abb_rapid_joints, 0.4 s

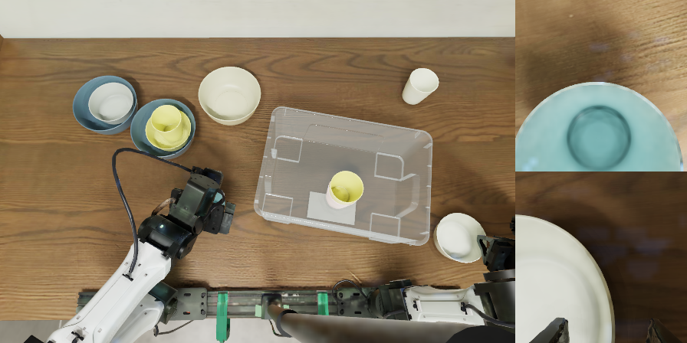R joints -82 100 54 -43 -38 -79, 142 -515 58, 62 7 -78, -3 -99 -12, 36. L joints -30 58 31 -33 -6 -12, 223 147 92, 48 -14 -86, -28 -96 1, 93. Camera 25 40 904, 32 -1 -95, 0 -100 1
T_ROB_R: MoveAbsJ [-81.9,99.6,53.6,-42.9,-38.0,-78.9], vmax, fine, tool0;
T_ROB_R: g_MoveTo 36.4;
T_ROB_L: MoveAbsJ [-30.1,58.0,31.1,-32.8,-5.6,-11.5], vmax, fine, tool0;
T_ROB_L: g_MoveTo 92.9;

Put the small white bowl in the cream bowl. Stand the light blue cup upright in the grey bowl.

T_ROB_R: MoveAbsJ [-80.4,103.3,50.6,-36.3,-40.2,-74.9], vmax, fine, tool0;
T_ROB_R: g_MoveTo 0.0;
T_ROB_L: MoveAbsJ [-29.6,61.6,26.6,-25.5,-5.4,-11.0], vmax, fine, tool0;
T_ROB_L: g_MoveTo 57.7;
